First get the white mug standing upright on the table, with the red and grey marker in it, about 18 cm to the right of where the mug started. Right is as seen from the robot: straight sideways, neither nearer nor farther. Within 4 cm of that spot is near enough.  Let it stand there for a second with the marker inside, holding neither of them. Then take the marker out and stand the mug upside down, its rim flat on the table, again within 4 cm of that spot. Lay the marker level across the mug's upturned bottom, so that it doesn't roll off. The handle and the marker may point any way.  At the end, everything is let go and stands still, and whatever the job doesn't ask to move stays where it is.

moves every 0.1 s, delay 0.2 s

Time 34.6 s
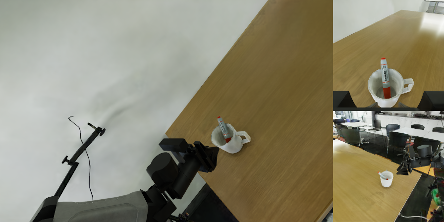C527 R450606333550534580585497448036

R496484498504499500500
R496484497504499499500
R496484497504499499500
R498487498503500499500
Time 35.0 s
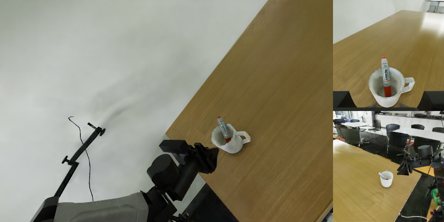C527 R450605332549533581586498449036

R499493499
R499498500
hold
hold
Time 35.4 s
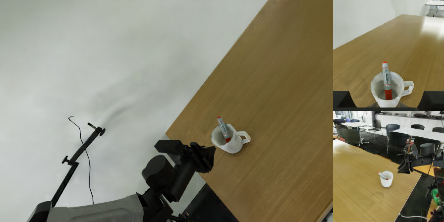C527 R449602332549530582586499449036

hold
R507504512502497499500
R514508525504494498500
R520515536505492498500
R516519530502493500500
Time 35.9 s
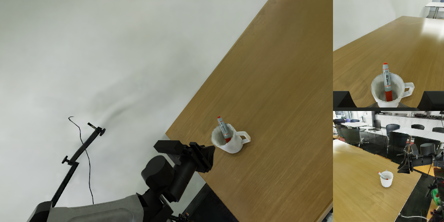C527 R451600334548526584587498450036

R515518532503492500500
R517513537504491499500
R519513540505491498500
R514515534503492499500
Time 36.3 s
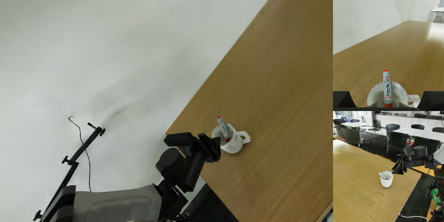C527 R457604343543522588590499456036

R510515529502494500500
R507514527501496501500
R505512526500497501500
R501512522500497501500
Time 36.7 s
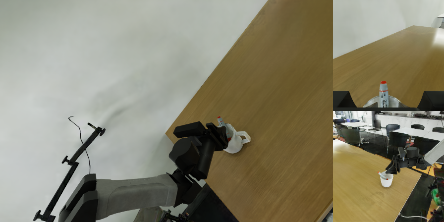C527 R462606350539518590592499460036

R500513520
R500515518
R501515518
R501515518
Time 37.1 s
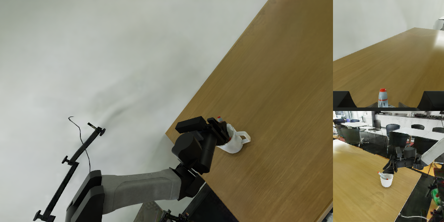C527 R463606354538516591592499462036

R501515519
R501515518
R500515515
R499515512
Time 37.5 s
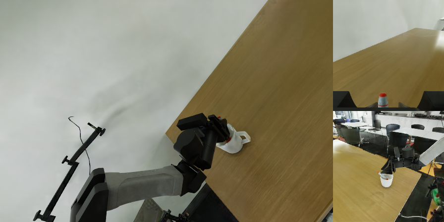C527 R464606357537516591593499463036

R499515510
R499515509
R499513507
R500508504
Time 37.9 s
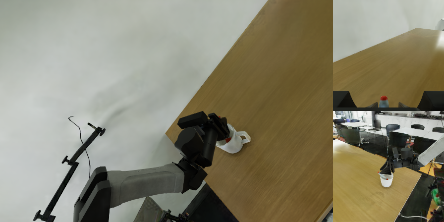C527 R464608359536517592593499464036

R502501502
R502498500
R502498500
hold
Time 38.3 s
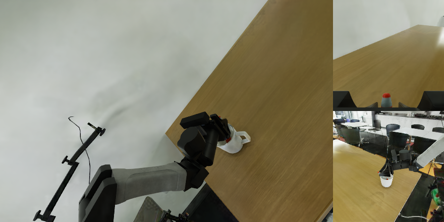C527 R463610360536518591593500463036

R500499500500500500464
R500500500500500500464
R500500499500500500480
R500500499500500500485
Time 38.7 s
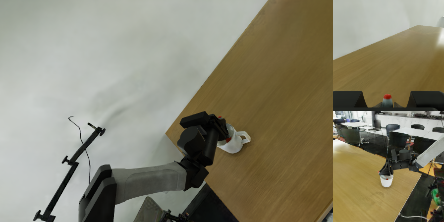C527 R464610360536518591593500463015

R500500499500500500485
R500500499500500500485
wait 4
R501489502
R501477504
R504461510
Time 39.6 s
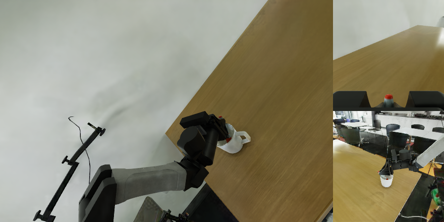C527 R464610360536518591593500463015

R506446516
R507429520502500496490
R508415520503500494490
R506422516505500492490
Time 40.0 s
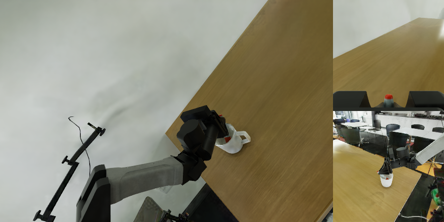C527 R465608362535527590593504463015

R506420511504500492490
R504424506500500496490
R509439490494501498490
R515447477491502497490
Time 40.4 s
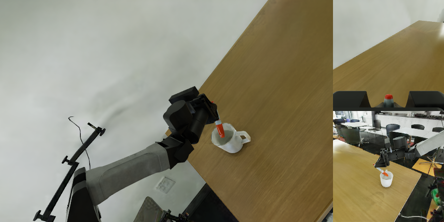C527 R466593366534531589593505463015

R515454479495502495490
R521466473494503494490
R524478465491504497490
R522481466491503497490
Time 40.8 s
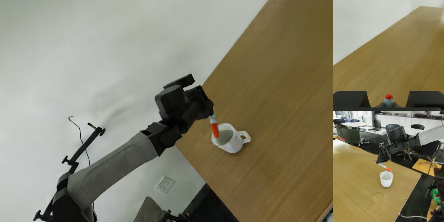C527 R468588361532544584592506462015

R525482466491503496490
R525488464489503498490
R522494468489503498490
R525505469489503499490
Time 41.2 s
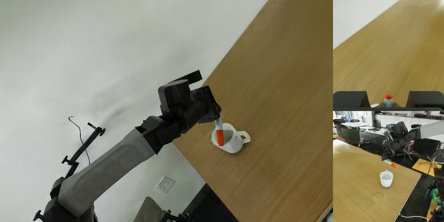C527 R472588349532558575590506457015

R525519466487503501490
R524526466486503503490
R525531468487502502490
R526531473489502500490
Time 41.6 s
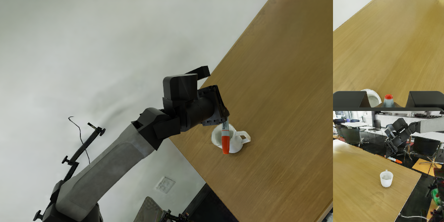C527 R477591339531569565589504454015

R524533476490501500490
R518523482493501500490
R517526484494501499490
R518529486495501499490
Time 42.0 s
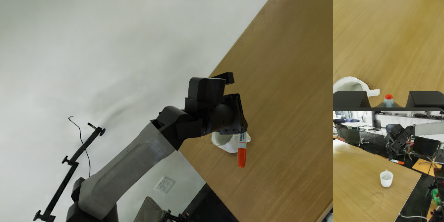C527 R482602333529577557587502451015

R520535486494501500490
R517529487496501500490
R517531485495501500490
R518532485495501500490
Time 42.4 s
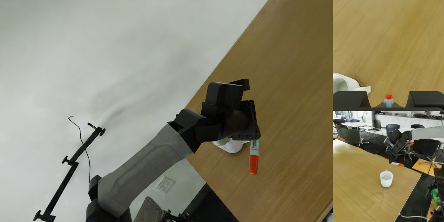C527 R486612330528580552587502450015

R519534486495501500490
R514530486495501501490
R511527487496500501490
R510521490
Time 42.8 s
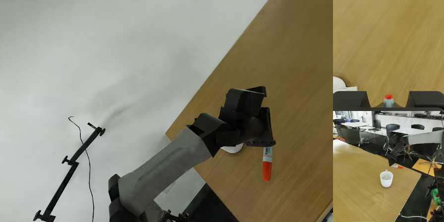C527 R489623327527583549586501449015

R510516492498500498490
R510515492
R508512493
R506513493
